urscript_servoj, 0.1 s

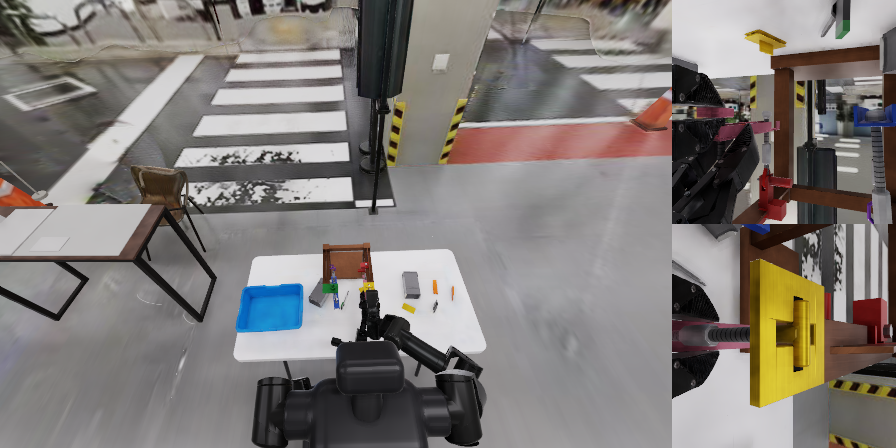R joints -22 -30 54 -107 -59 20 -59, 518 -80 144, 85 0 -53, 0 -100 0, 26. L joints -13 6 -73 -74 126 -52 -31, 455 -71 114, 97 -25 0, 0 0 100, 9. Camera -84 47 1376, 65 1 -76, -2 -100 -3
servoj([-0.3833, -0.5237, 0.9410, -1.8593, -1.0256, 0.3430, -1.0286]) # right
rq_move(192) # right
servoj([-0.2320, 0.0964, -1.2752, -1.2913, 2.1937, -0.9102, -0.5426]) # left
rq_move(232) # left

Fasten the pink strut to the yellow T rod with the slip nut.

rq_move(255) # right
servoj([-0.2699, 0.0995, -1.3145, -1.2891, 2.2588, -0.9328, -0.5651]) # left
rq_move(255) # left
